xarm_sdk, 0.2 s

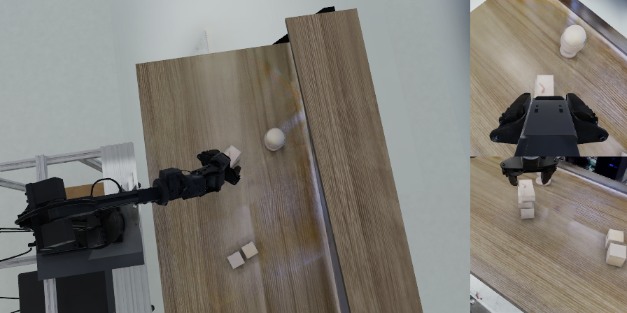R 299 88 99, 38 34 -86, 69 -72 2, 50. Camera 293 -71 1045, 3 18 -98, 99 -15 0
arm.set_servo_cartesian([299.1, 88.0, 99.4, 178.7, -30.4, 44.5])
arm.set_gripper_position(838)

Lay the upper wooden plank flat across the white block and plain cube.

arm.set_servo_cartesian([300.9, 92.9, 93.4, 178.3, -30.8, 45.3])
arm.set_gripper_position(848)
